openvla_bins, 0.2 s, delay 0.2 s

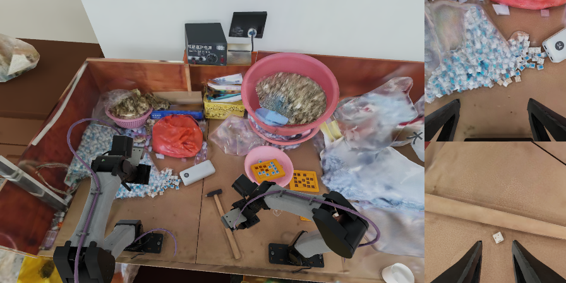R 93 322 918, -39 70 60, -53 -70 47, 32. L -279 127 877, 0 25 97, 100 8 -2, 71. Camera 981, 2 -55 -83

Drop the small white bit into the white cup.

128 131 132 129 127 126 91 128 128 128 128 128 128 201
